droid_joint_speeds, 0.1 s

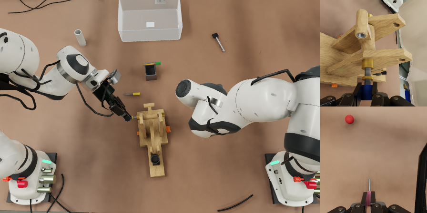R joints 115 24 -52 -142 2 130 138, 228 -267 49, 6 -54 -84, -98 -21 7, 9. L joints -39 3 -2 -149 -74 119 88, 175 130 161, -56 -63 -54, -65 -6 76, 20. Camera -239 -15 1154, 42 1 -91, 0 -100 -1

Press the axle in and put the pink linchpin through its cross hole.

[-0.38, -0.10, 0.06, 0.25, 0.53, -0.28, -0.44, 1.00, 0.00, 0.00, 0.00, 0.00, 0.00, 0.00, 0.00, 1.00]
